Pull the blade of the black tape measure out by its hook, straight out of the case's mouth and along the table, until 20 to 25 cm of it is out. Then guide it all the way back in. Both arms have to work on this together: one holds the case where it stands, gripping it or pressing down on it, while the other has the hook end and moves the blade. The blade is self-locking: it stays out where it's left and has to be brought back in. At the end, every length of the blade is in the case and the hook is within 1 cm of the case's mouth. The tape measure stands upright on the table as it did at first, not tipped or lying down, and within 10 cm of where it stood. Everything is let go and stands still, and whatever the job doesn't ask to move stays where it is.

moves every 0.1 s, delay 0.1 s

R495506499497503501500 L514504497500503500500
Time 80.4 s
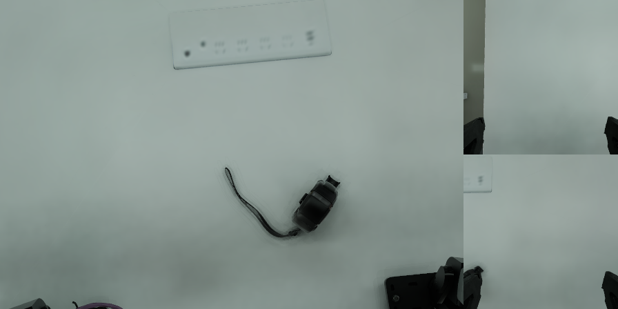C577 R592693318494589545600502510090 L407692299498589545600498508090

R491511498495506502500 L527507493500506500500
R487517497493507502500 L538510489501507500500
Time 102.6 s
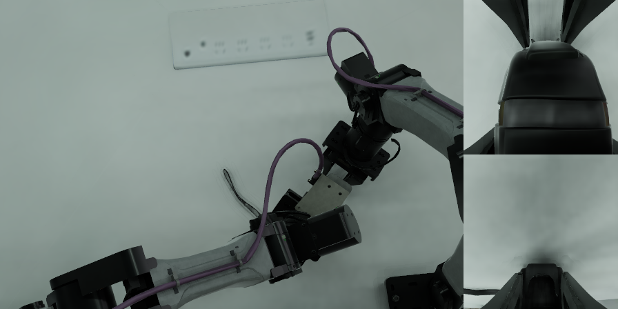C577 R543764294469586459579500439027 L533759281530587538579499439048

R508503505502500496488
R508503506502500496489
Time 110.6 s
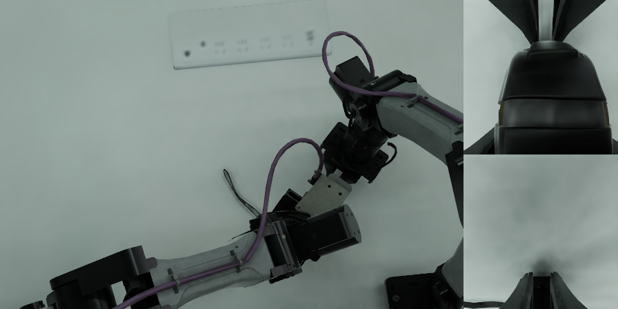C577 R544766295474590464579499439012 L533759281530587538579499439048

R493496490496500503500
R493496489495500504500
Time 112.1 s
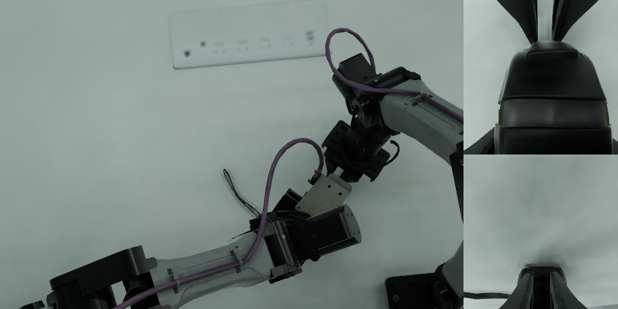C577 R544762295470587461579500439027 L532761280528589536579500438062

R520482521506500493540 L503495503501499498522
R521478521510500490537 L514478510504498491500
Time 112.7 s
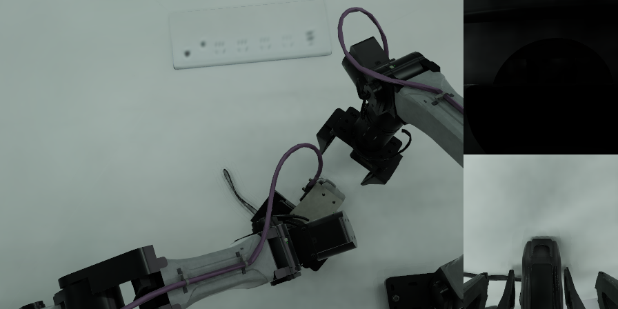C577 R546751298476592470580501439080 L529764278523591534578503437084

R518487513513503486500 L504450498504498491500
R517494515510503489500 L501451495503498493500
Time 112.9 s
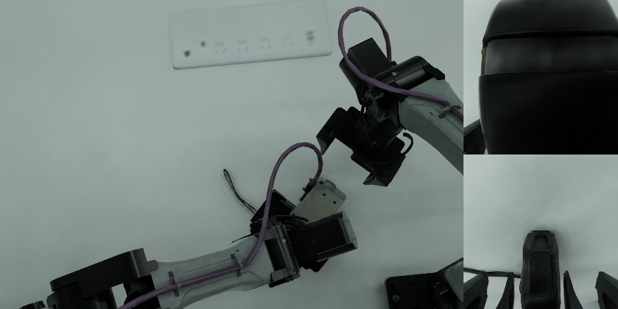C577 R546748298478594474580501439080 L529759277525590534578502437084

R516499516507502491500 L497460495503497495500
R515500516507502492500 L494464495502496496500
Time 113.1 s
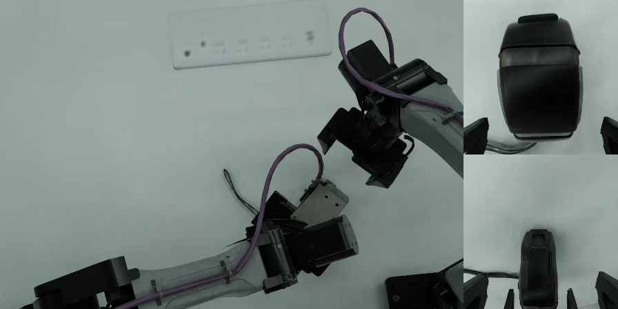C577 R547747298481595476579500439080 L529753275527590534577501436084

R513500516507501493500 L496463497503496495500
R513500517507501494500 L499467501503496495500
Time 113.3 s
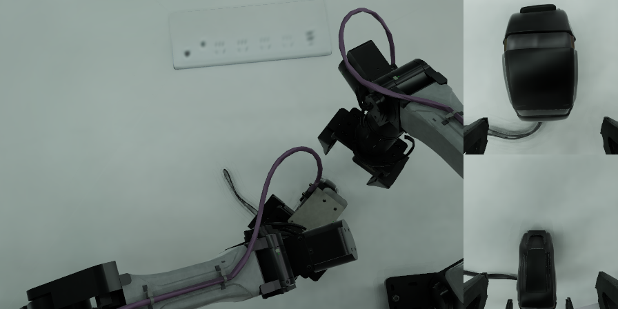C577 R548747298482595476579499439080 L528750273527590534577501436084

R511499516506501495500 L500470502503496495500
R508499514505501496500 L501472502503496495500
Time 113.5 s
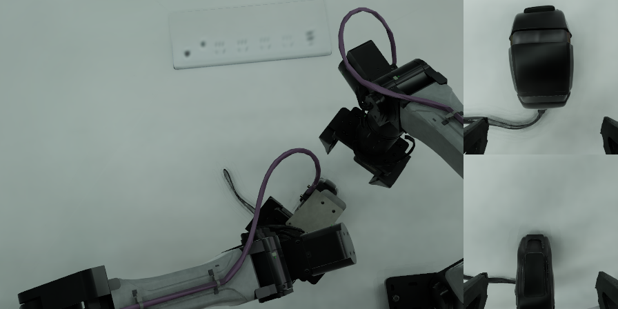C577 R549747298484596477579498439080 L527749273526590534577502436084

R505499511504500498500 L503470502503496494500
R503501506 L504467502504496492500
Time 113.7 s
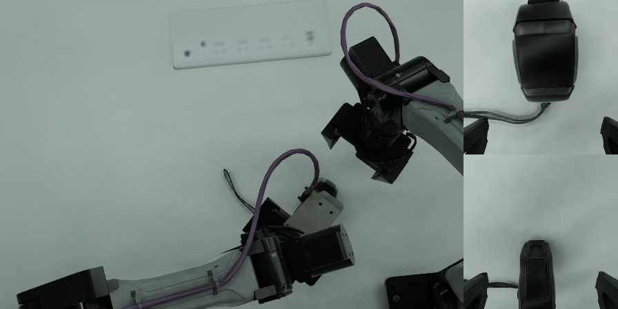C577 R550747300486597480579499438080 L526749272524591533577503436084

R501502503 L505466503504496492500
R499501502 L505467503504496492500
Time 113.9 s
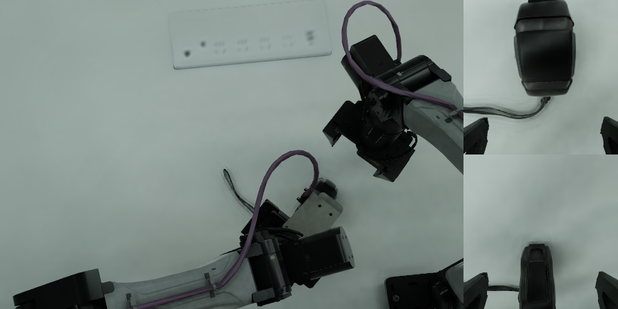C577 R551747301487597481578499438080 L525747271525591533577502436084

L505470503504496493500
L506473505504496493500
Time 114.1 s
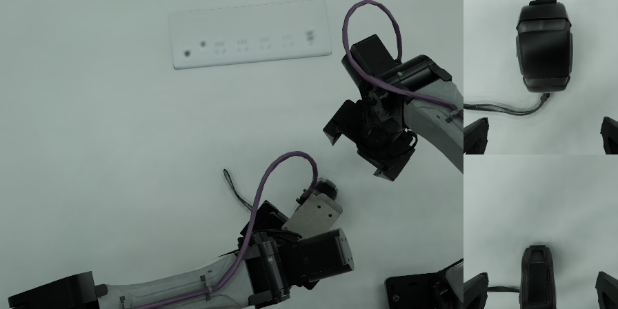C577 R551747302487597481578499438080 L525746271525591534577503436084

L507474506504496493500
L507475507503496492500
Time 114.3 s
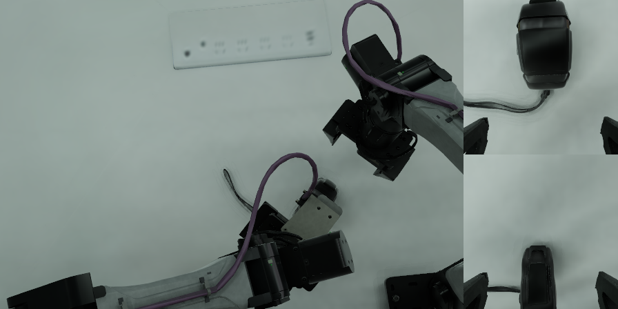C577 R551747302487597482579499438080 L524745270524591534577503436084

L508475507503497492500
L508476507504497492500
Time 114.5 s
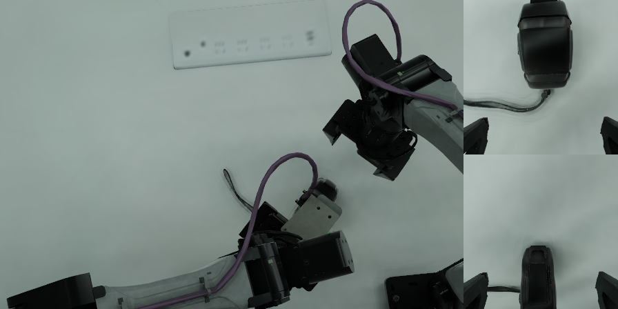C577 R551747302486597482579499438080 L524745270524591534577503436084

L508476507503497492500
L508479506503497493500
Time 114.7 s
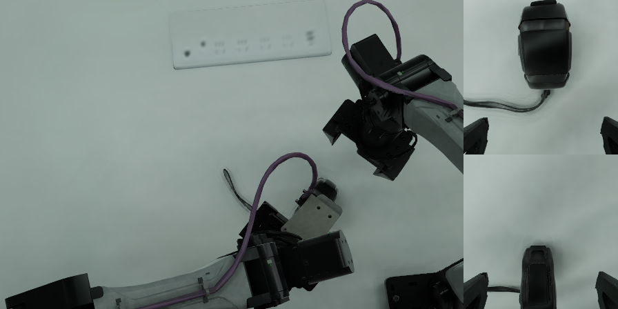C577 R551747302487597482579499438080 L525744271525591534577502437084

L506486505502497495500
L503495503502498497500
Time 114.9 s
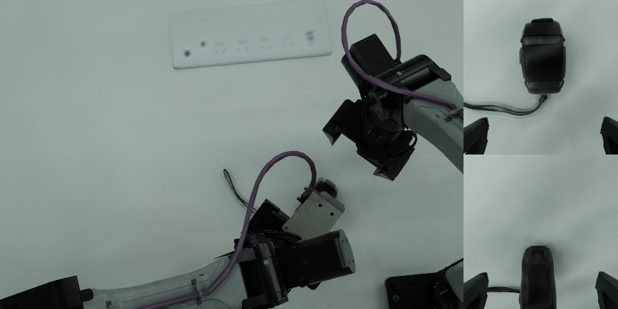C577 R551747302487597481579499438080 L526739272529588536578500438084

L501501502
L501502501
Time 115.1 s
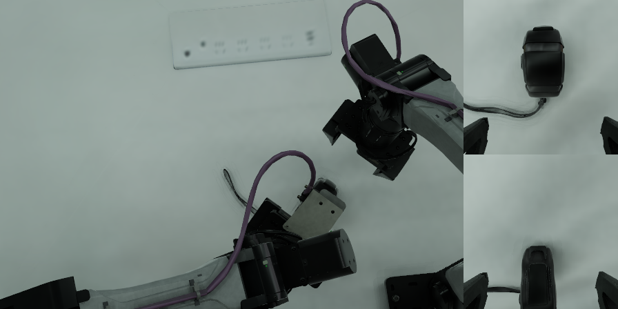C577 R551747302487597481579499438080 L526738272529588537579500439084

L500503500
L499503500
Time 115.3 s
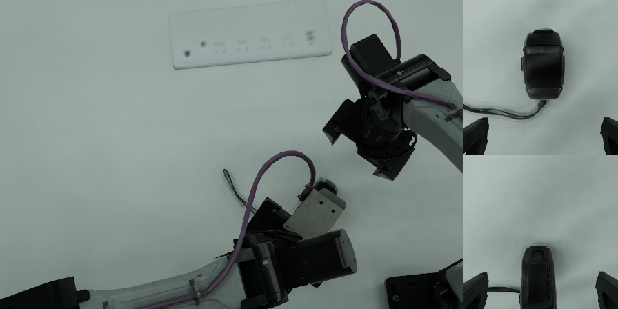C577 R550747302487597481579499438080 L527738272530588538579500439084

L499504499
L498504499
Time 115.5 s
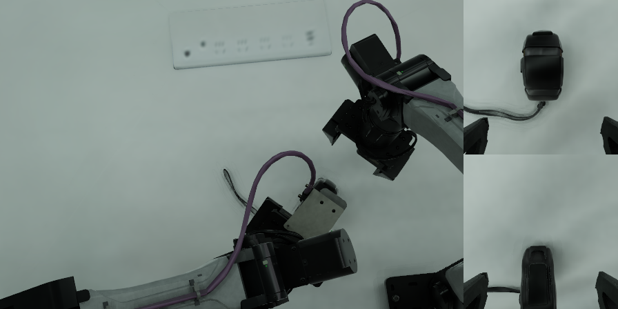C577 R551747302487597481579499438080 L527738272530587538579499439084

L498503499
L499502499
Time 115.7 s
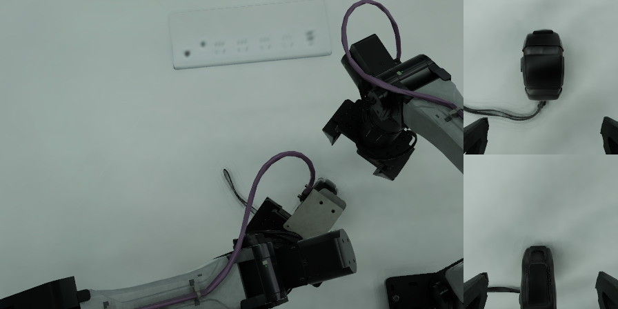C577 R551747302487597481579499438080 L527739272530588538579500439084

hold
hold
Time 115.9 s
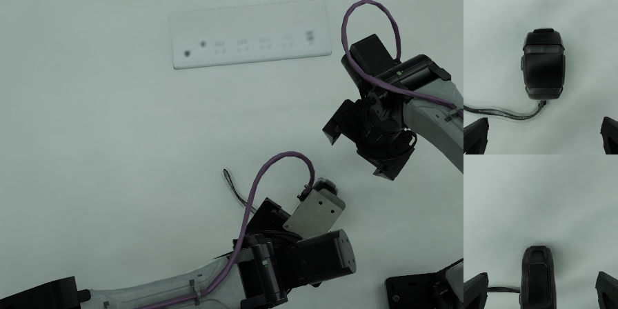C577 R550747302487597481579499438080 L526739272530588538579500439084

hold
hold
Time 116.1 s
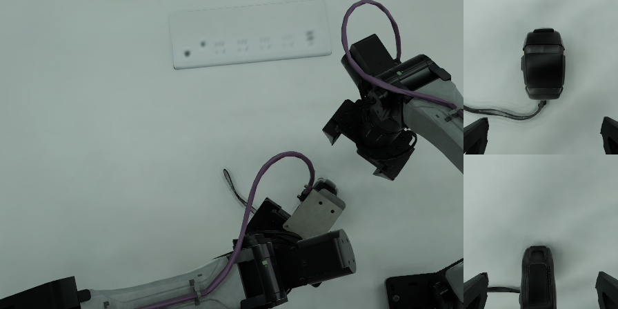C577 R550747302487597481579499438080 L526739272530588538579500439084

hold
hold
